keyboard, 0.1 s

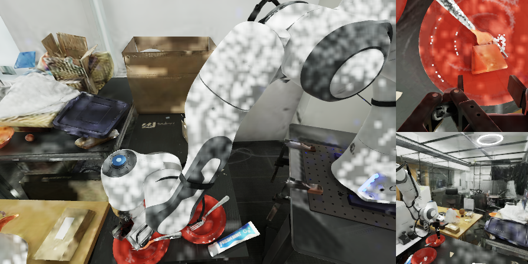R -197 647 313, -9 99 9, -63 1 -77, 58. Camera 725, 0 63 78, 100 0 0

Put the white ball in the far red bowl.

> d15 f1 w24 e4
